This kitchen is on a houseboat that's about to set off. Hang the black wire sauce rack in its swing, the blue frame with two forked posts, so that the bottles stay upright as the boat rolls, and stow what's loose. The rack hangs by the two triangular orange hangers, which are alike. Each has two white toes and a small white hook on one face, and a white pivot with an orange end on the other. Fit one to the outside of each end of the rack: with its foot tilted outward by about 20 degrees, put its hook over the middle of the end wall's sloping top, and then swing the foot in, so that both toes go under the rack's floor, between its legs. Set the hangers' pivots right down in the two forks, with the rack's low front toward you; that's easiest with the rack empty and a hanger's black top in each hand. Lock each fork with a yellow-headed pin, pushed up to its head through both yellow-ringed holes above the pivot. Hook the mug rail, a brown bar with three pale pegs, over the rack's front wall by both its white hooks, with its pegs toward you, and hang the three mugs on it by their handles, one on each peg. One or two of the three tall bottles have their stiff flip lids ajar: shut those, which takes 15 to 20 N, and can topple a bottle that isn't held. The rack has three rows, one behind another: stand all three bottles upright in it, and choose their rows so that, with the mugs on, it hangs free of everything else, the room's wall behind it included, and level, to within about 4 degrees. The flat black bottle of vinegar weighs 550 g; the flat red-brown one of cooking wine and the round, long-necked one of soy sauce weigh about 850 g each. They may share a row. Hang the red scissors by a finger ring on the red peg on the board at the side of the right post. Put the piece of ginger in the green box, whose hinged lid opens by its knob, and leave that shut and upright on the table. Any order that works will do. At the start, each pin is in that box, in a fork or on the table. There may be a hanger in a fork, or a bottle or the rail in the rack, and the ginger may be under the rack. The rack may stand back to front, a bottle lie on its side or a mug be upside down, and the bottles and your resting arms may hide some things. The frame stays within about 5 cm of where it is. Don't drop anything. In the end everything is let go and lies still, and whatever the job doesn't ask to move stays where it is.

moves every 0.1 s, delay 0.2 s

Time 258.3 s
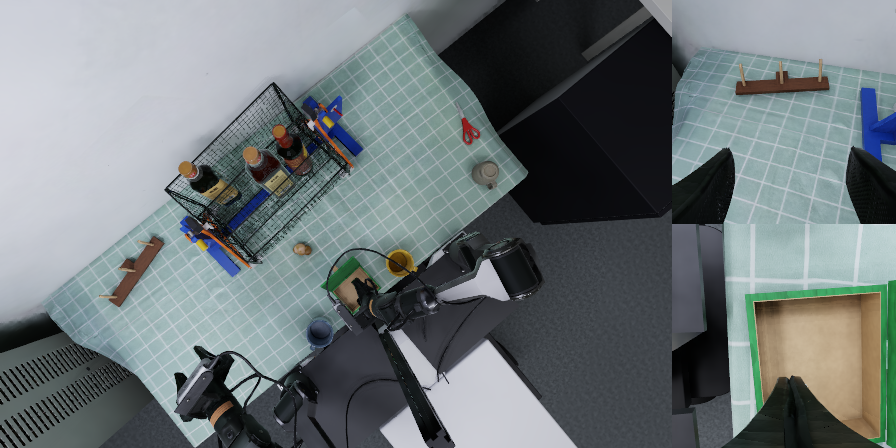C588 R522764211481598499431487571000 L426700187432555549561505579058

R501500501
R501500501
hold
R499491501500501500540
R496481501500502500540
R493459502500504500540
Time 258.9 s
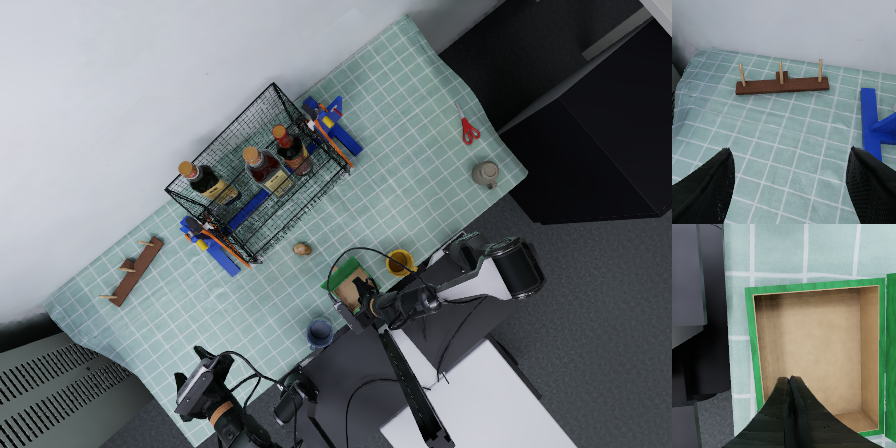C588 R522763211481598499431488572010 L426700187432555549561505579058

R491441504500506501526
R484443511500515503512
R477453518500523504500
R463473526500535507500
R452487533500542509500
